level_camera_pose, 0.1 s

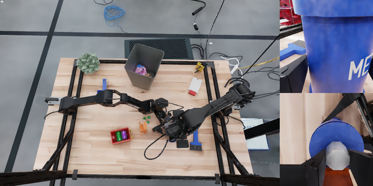R 197 885 165, -2 100 0, -4 0 100, 26. L 192 985 169, 51 10 -85, -86 0 -52, 68. Camera 1031, 0 92 40, 100 0 0
R549721291498600500496500600026 L548746292551510415414500448068

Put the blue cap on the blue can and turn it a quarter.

R549722291498600500496500600000 L548746292551510415414500448027
